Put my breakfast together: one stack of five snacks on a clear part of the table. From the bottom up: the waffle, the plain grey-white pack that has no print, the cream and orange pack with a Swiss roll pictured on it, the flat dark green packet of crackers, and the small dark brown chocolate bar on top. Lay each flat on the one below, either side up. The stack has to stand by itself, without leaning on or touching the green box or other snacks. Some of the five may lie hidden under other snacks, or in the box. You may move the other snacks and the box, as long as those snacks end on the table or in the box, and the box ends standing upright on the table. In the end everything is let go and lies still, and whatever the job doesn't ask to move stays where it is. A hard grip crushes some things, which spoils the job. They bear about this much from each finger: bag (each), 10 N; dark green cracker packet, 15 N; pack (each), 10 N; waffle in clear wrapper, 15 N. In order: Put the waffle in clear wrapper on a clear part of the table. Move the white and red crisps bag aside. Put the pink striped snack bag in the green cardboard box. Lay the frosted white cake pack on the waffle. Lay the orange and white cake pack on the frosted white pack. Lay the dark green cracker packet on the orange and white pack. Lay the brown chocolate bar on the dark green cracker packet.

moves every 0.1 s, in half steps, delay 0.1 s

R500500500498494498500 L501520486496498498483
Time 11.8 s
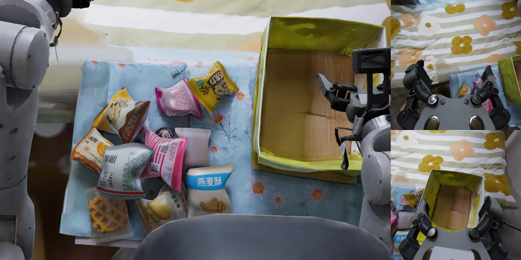C581 R565706312493556582600502508121e568704189 L443674347514561578598501481121e414687240

R502500502494486497500 L503540472492496499483
R508498503491482495500 L504556459490496499488
R511494505493482495500 L507560455488496499500e470508459
R509494505493482495500 L507560453488496497500e462504460
R508496503493480495500 L503558453490498501500
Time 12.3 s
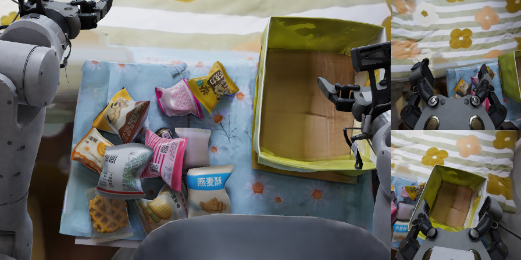C581 R564706312483561577598501521121e574703192 L444685339513566574599498485105e411690233

R511496505496480496500 L503560449488496499500
R513498505496482496500e554482516 L503558451488496499500
R510498503496480496500e560478516 L504554447488496499500e468498459
R510498503495478494500 L506554445488494499500e462492460
R510498503496480496500 L502552445488496501500
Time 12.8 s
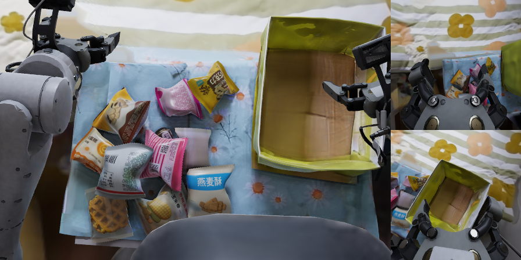C581 R565706313470565570592500540121e585699197 L445698327511573568599495489105e406691223

R511496505498480498500 L502550443488496499500
R511496505498480498500e556470514 L500548440488496499500
R511498505498480498500e562464512 L500548440488496499500e466488459
R512500503500478496500 L499544438488494499500e458482462
R510498503500478498500 L499542436488496501500
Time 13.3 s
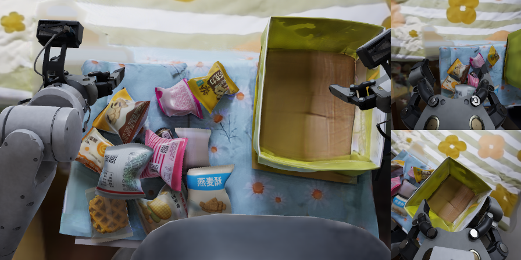C581 R566705313458567561582500557121e595694201 L445710313509579560600493495105e401691213

R508496503500480500500 L501540436490496501500
R506498503500490498500e537472506 L499540436490494501500
R504500502e534474498 L501538432488494499500e468480463
R504502498 L501534432488496499500e466476465
L499532432488498501500
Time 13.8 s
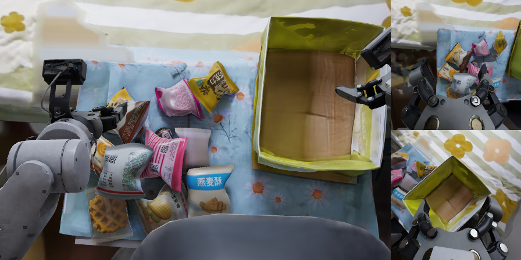C581 R567705313452567556576500565121e602689203 L445719298506585553600492501105e395688203

L499534430488496501500
L499532432490494501500
Re514488499 L499532432490494499500
Re516486498 L501532430488494499500
R502502500 L499532430488494501500
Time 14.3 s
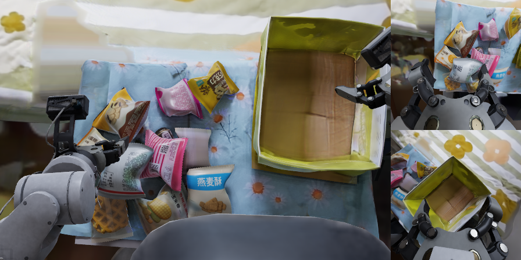C581 R567704313452567557576500565121e603688203 L445727281504589545600493507105e393684192

R500502500 L499532430488496501500
L498532428488494499500e515488436
L499530430490494499500e525490431
L501530430490494499500
L499530432488494501500
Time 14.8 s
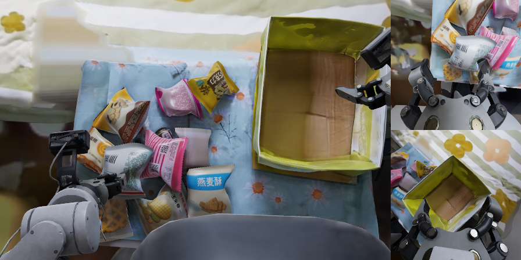C581 R567705313452567556576499565121e604687202 L444735265501593537599494512105e395681178

Re510490499 L499528438488494501500e528486443
Re510490499 L502518458494496501500e537494448
L501520468494496499500
L499522474
L499524476496498500500e527496469
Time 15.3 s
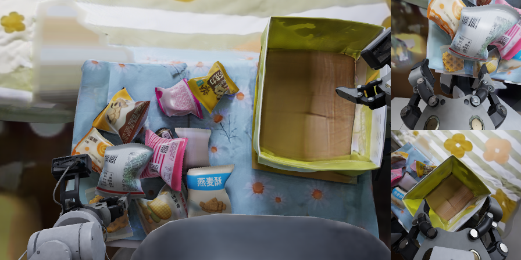C581 R567705313452567556576499565121e606686202 L444741253500595531599495516105e400678167

L500520478496496500500e533500470
L498516482
L499514486496498500500
L499512488
L501512490e522500484
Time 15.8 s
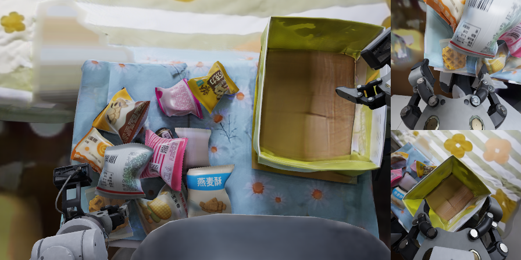C581 R567705313452567556576499565121e606686202 L444745249499596529598496518105e404677162

L501512488e528498479
L499510488498498500500
L497506494
hold
hold
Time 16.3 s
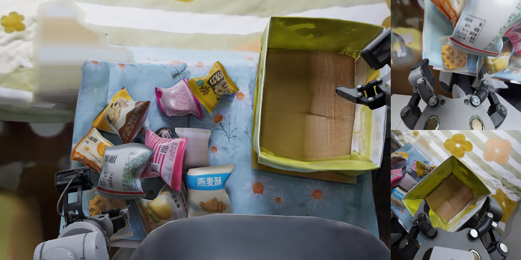C581 R567705313452567556576499565121e606686202 L444747248499596528598496519105e408676160

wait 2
L498514496500498504500
L497526492503498506500
L501542490503500506500
L499548490503500506500
L499534492e527504487
L502526498e527506491
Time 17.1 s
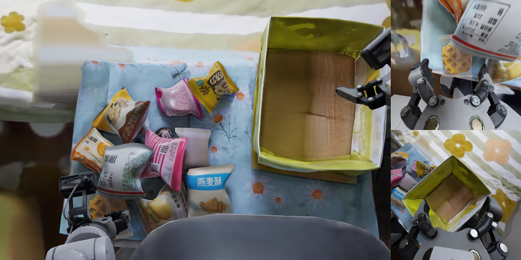C581 R567705313452567556576499565121e606686202 L443754246494595530598500519105e410677159

L498526502
L498528504500498502500
L500516504
L502512504
L500512504
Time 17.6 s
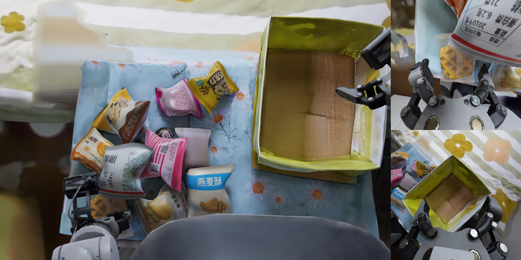C581 R567705313452567556576499565121e606686202 L443760247493595530598501520105e414678158

L500514504
L500514504
L500514504
L500514504
L500508504
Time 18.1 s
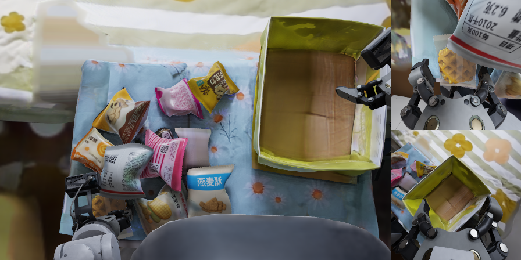C581 R567705313452567556576499565121e606686202 L443763247493595530598501520105e415679159

hold
hold
hold
L502500500500500500495
L502500500500500500495
L500500500500500500493
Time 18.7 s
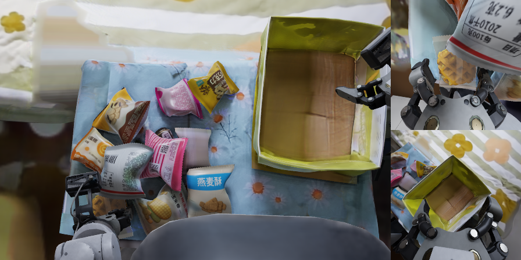C581 R567705313452567556576499565121e606686202 L443764248493595530598501520102e415680159

L500500500500500500493
L500500500500500500493
L500500500500500500493
L500500500500500500493
L500500500500500500493
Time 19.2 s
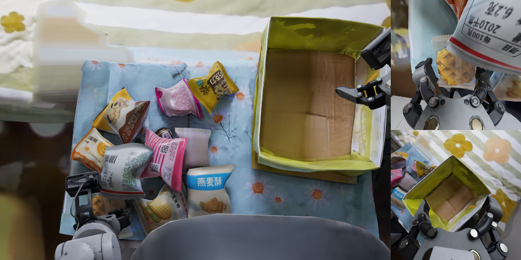C581 R567705313452567556576499565121e606686202 L443764248493595530598501520092e415680159

L500500500500500500493
L500500500500500500493
L500500500500500500493
L500500500500500500493
L500500500500500500495
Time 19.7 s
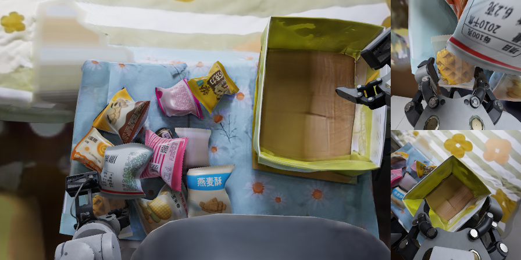C581 R567705313452567556576499565121e606686202 L443764248493595530598501520085e415680159

L500500500500500500495
L500494496500500500506
L497488494
L495478486
L492470483
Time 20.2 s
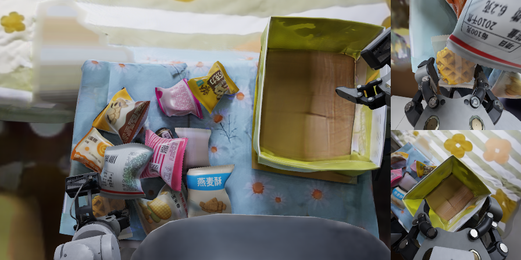C581 R567705313452567556576499565121e606686202 L443763247493595530598501520084e414679158

L490462477
L487458473
L492474483
L495490492
hold
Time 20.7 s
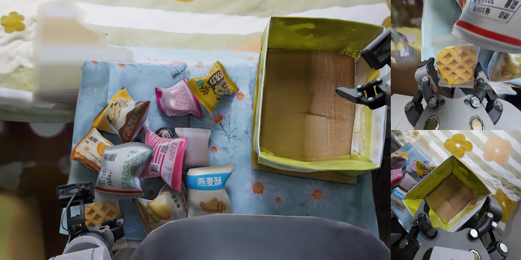C581 R567705313452567556576499565121e606686202 L441755242493595530598501520084e412673154

hold
hold
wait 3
L509492491494506501500
L518484484488512501500
L524472483478518500500
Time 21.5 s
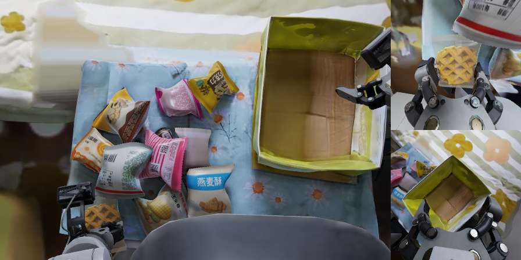C581 R567705313452567556576499565121e606686202 L442754240493596527598502518084e410673156

L522464482472522497500
L519458490471522495500
L513456493471522495500
L516456498473524495500
L501454494470534499500e330430773
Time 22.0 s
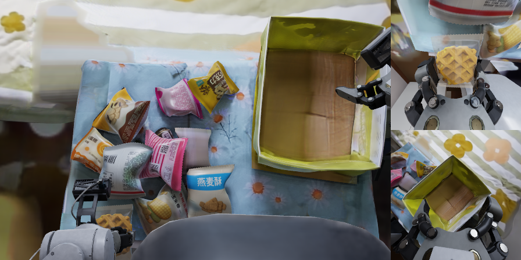C581 R567705313452567556576499565121e606686202 L450746235502600502600498502084e397678175

L498450502474536501500e414434714
L518450516482536498500
L541456530494536497500
L551464541504534498500
L539476530506522497500
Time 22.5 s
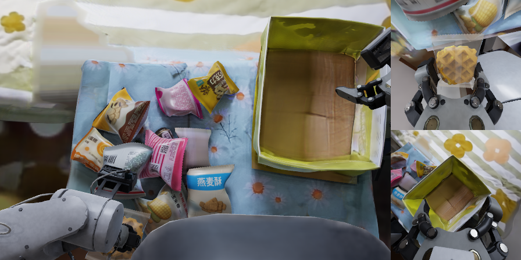C581 R567705313452567556576499565121e606686202 L456735236503598483596492473084e378666222

L543482530510522499500
L555484530512528499500
L549486529512524499500
L551490527510522499500
L563492526510526499500
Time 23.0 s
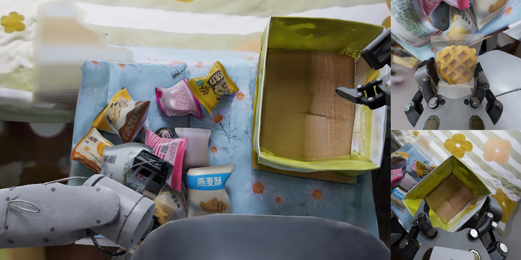C581 R567705313452567556576499565121e606686202 L468731243503599490588492452084e387665241

L555494522510524497500
L556500516508524495500
L566506513508528495500e560498552
L561504510506524495500e556488550
L557510508505524493500
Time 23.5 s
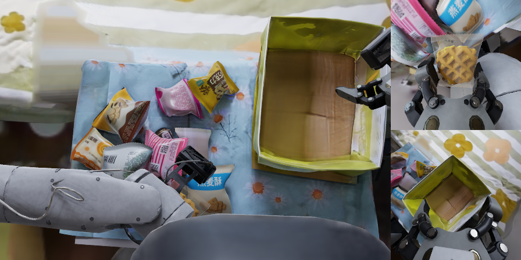C581 R567705313452567556576499565121e606686202 L483730247506600496575493434084e400665255

L565518503503526492500
L564518497503526492500
L564522493501524492500e553500525
L567528489499522490500e553500523
L567530491501524490500
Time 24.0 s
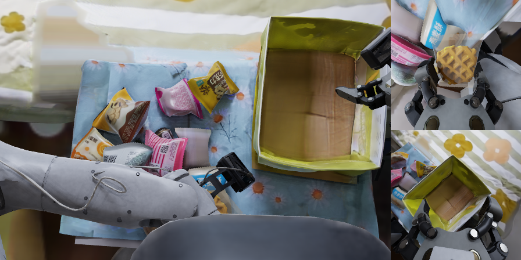C581 R567705313452567556576499565121e606686202 L499734246513599496558489420084e412667261

L565534489501524490500
L565536487501522490500
L565536487501522490500
L539522492501514494500
L540524498504514496500
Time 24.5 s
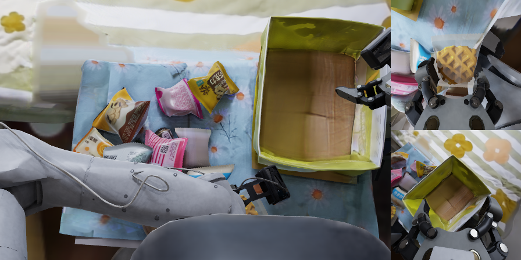C581 R567705313452567556576499565121e606686202 L515742244521598494541486410084e424671262

L556532500507520493500e549504505
L566536497509524491500e559506502
L565536503511524493500
L563536507512524495500
L557532506512522497500
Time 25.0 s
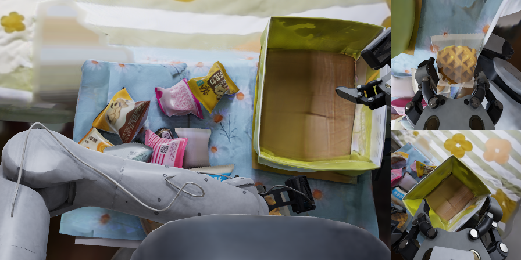C581 R567705313452567556576499565121e606686202 L529749244526596497522491403084e435673262

L535520504508512499500
L524522501504508500500
L521528504504508498500
L518530502504508500500
L516524500504506500500
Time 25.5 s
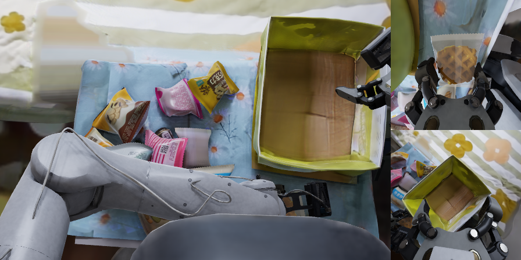C581 R567705313452567556576499565121e606686202 L537756245528596500512496401084e444674260

L514516501
L506514499
L502514500
L502516498
L502516498
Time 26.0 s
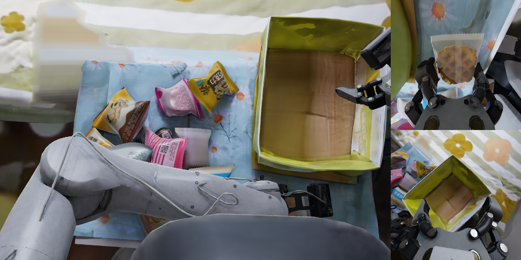C581 R567705313452567556576499565121e606686202 L539760246528596501511497401084e447675259

L502516498
L502512498
L502506498
hold
hold
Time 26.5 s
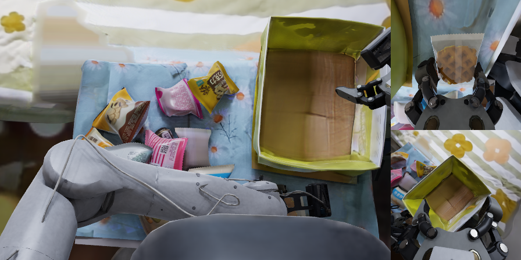C581 R567705313452567556576499565121e606686202 L539762246528596500510497401084e447676258

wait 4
L500500500500502500537
L500500500500502500537
L500500500502500500527
L500500502502500500508
hold
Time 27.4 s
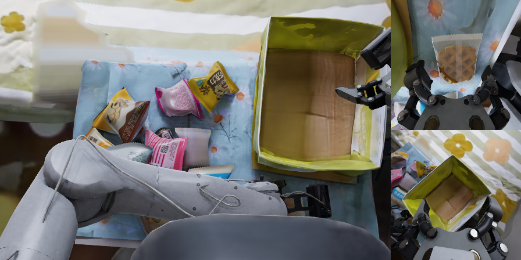C581 R567705313452567556576499565121e606686202 L539762246528596501510498400119e447675258

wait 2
L500474498
L500450498
L496428504504510500500
L491422507508522501500
L473438513512532503500
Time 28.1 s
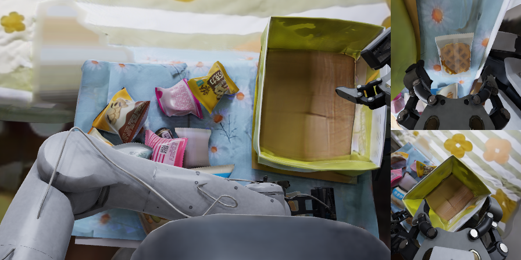C581 R567705313452567556576499565121e606686202 L539752245528596501504500400120e445672262

L455458515514534503500
L438476521515534504500e452468523
L434482519515536504500e448470520
L430486520515536504500
L425486518515536504500
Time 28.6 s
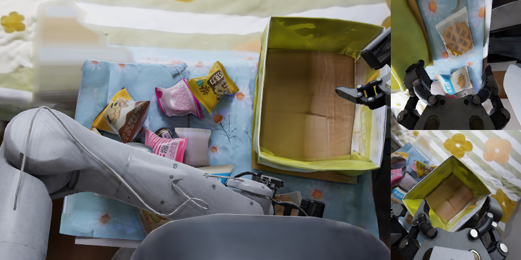C581 R567705313452567556576499565121e606686202 L527743248526597503472511405120e437662268

L426488520513536505500
L426490520513536505500
L453494515508520503500
L451494513508520503500e460480500
L439490514510530503500e448472500
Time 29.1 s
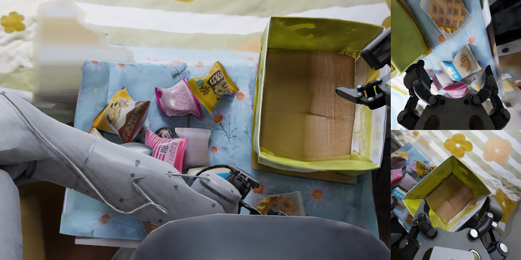C581 R567705313452567556576499565121e606686202 L512740251524597506446518418120e425652272

L453494513508518503500
L453494513508520503500
L439492514511532505500
L453494513506520503500
L453492513506518503500
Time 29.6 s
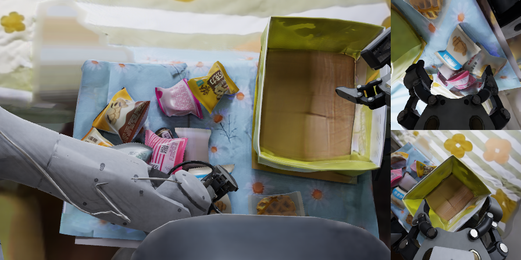C581 R567705313452567556576499565121e606686202 L499739253523597508428522435120e415645271

L439490514511530505500
L453494513509520505500
L453494511506520503500e458480484
L439490514509530505500e445472478
L453494513506518503500
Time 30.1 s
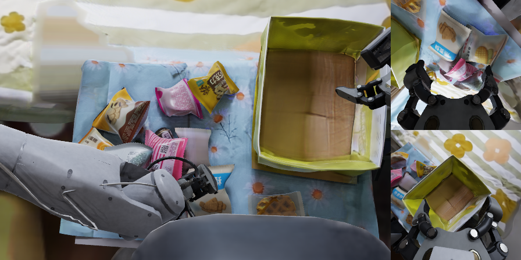C581 R567705313452567556576499565121e606686202 L487737256522597509414524455120e406639269

L455492511508520503500
L439490512511530505500
L453494511507518505500
L453494513507518505500
L441490512509530505500
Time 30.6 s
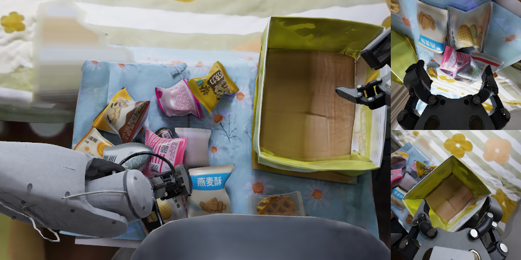C581 R567705313452567556576499565121e606686202 L475735258521597511406523475120e396631264

L453494511507520505500e485450488
L459494510505516506500e495450492
L457492511507522505500
L453492513507520505500
L469494507504512502500
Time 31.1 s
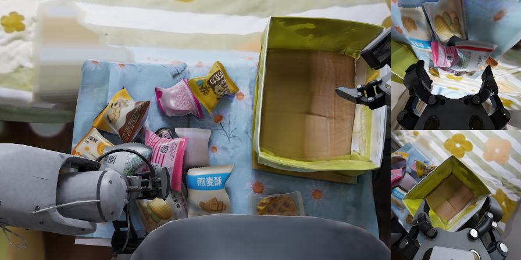C581 R567705313452567556576499565121e606686202 L463734260519597513402519497120e392621261

L479502508504510502500
L481508506502510502500e511476505
L481508506502510502500e513476507
L479506508504508504500
L485506506502506502500
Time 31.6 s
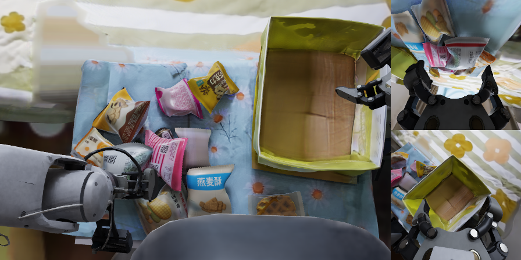C581 R567705313452567556576499565121e606686202 L457734262519597513402518507120e392615260

L486506505502506502500
L487506507502506502500
L488506505502506502500
L492504505
L496502502
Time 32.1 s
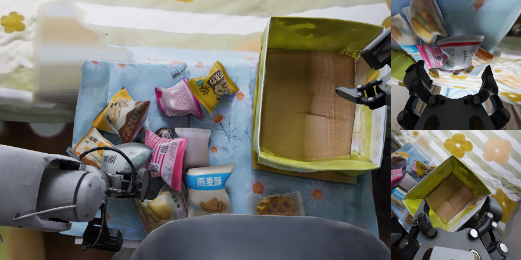C581 R567705313452567556576499565121e606686202 L454736263518597514402516512120e392614260

hold
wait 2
L502512502498500500500
L502526502494498503500
L504540502492498505500
L504544502494498505500
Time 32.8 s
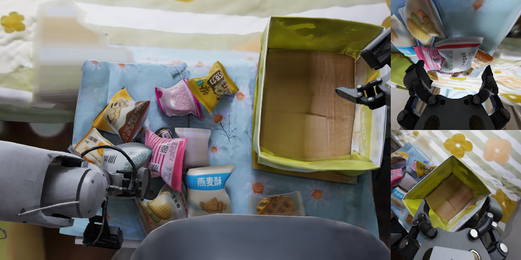C581 R567705313452567556576499565121e606686202 L454739263516598512402515511120e394616261

L504530500
L504524500
L504526502
L504526502
L504516502
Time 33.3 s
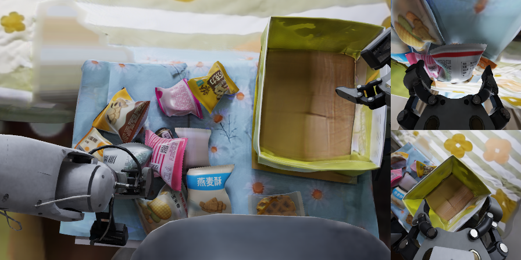C581 R567705313452567556576499565121e606686202 L455746263514598510401513510120e398621265

L504512502
L502514502
L502516500
L504514502
L504514502
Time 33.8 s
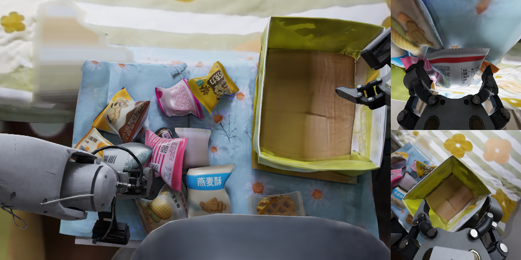C581 R567705313452567556576499565121e606686202 L455750264514598510401513510120e399625266

L504512502
L502506500
hold
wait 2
L502500502500500500495
L502500502498500500495
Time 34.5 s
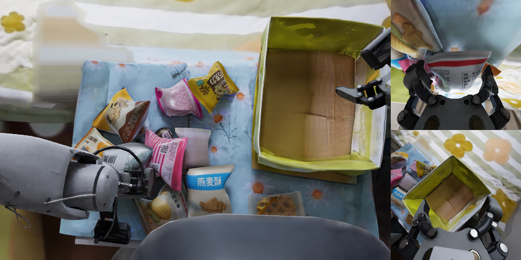C581 R567705313452567556576499565121e606686202 L455752264514598510401513510119e400626267

L500500500498500500494
L500500500500500500494
L500500500500500500494
L500500498500500500494
L500500498500500500494
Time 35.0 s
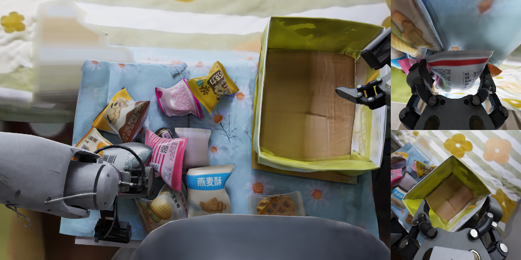C581 R567705313452567556576499565121e606686202 L455752264514598510401513511111e400626267

L500500498500500500494
L500500498500500500494
L500500500500500500494
L498500500500500500494
L498500500500500500494
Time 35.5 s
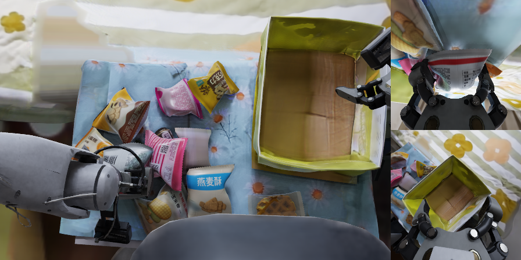C581 R567705313452567556576499565121e606686202 L456752264514598510401513511105e400626267

L498502500500500500495
L500500500500500500495
L498496498500500500507
L496492496
L493482491
L489476487
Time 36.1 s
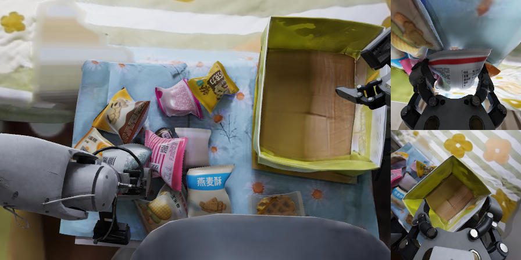C581 R567705313452567556576499565121e606686202 L455751263514598510401513510103e399625266

L486470483
L484468482
L491480491
L496492498
hold
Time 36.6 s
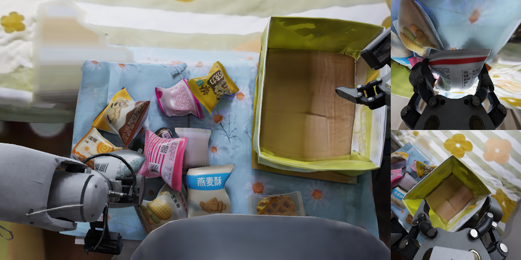C581 R567705313452567556576499565121e606686202 L452745259515598510401513511103e395621263

hold
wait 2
L489500487494500503500
L477500474486500505500
L463498458481500508500
L456496448477500510500
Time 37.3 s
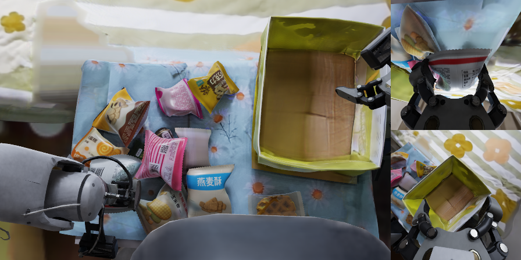C581 R567705313452567556576499565121e606686202 L449745256512599503401511510103e395619263

L472498465485500508500
L473502469485500508500
L461504454479500510500
L464522460481500510500
L475538472486500505500
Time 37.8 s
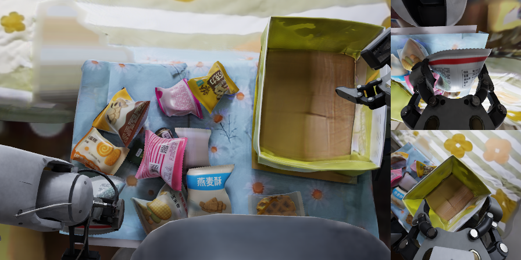C581 R567705313452567556576499565121e606686202 L440746245504599486400505509103e395617263

L486530483492500503500
L493528493
L500532498
L502532500
L502518500
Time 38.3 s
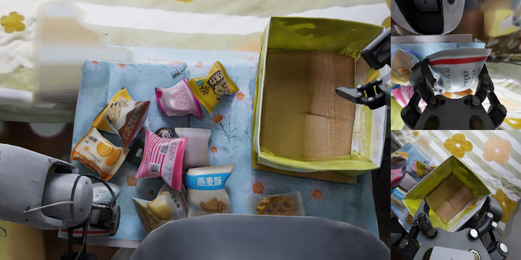C581 R567705313452567556576499565121e606686202 L437753242502598482400503508103e397623265

L502516502
L504518502
L502518502
L502516500
L502516502
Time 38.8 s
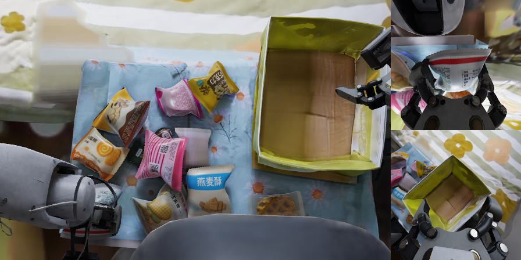C581 R567705313452567556576499565121e606686202 L437757242502598481400503508103e399627266

L504516502
L502512502
L502506502
L502502502
hold
